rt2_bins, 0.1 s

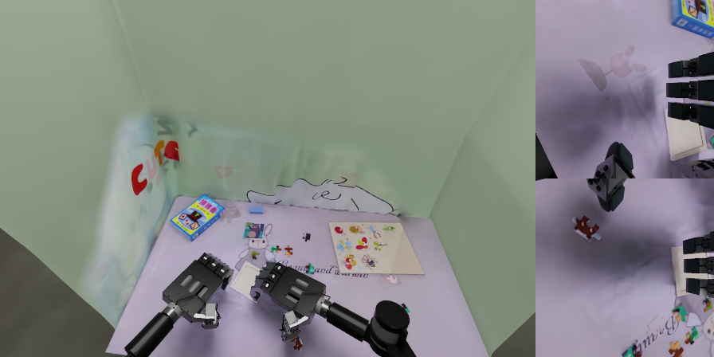R 287 -42 52, -19 -8 -98, -94 -28 20, 114, tips -111 -40 144, -161 -174 131, -135 -193 126, -109 -213 118. L 314 159 74, -14 15 -98, 98 15 -12, 86, tips -112 52 139, -137 148 136, -112 168 136, -88 187 128. Base. Camera 44 0 885, 71 0 -71, 0 -100 1

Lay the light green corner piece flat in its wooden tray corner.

0 128 128 128 128 128 128 0 128 128 128 128 128 128 128 128 128 128 128 128 130 122 128 126 128 128 61 128 128 128 128 128 128 129 127 128 129 127 128 128 128 128
